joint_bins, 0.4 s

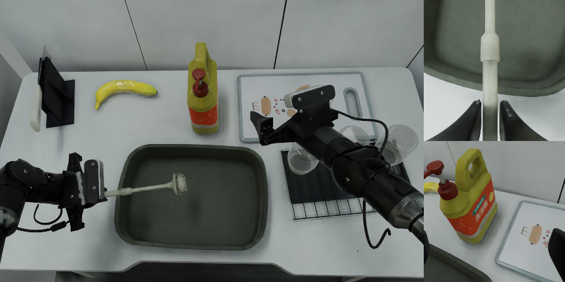R joints 30 82 -54 13 5 -6, 377 -91 266, 76 46 -46, 45 -88 -14, 98. L joints 17 74 -42 -28 58 114, 237 287 139, 22 -33 -92, -97 -17 -18, 15. Camera -5 0 869, 46 6 -89, 3 -100 -5

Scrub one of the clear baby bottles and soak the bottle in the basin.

122 99 185 138 75 128 255 128 128 127 128 128 128 0
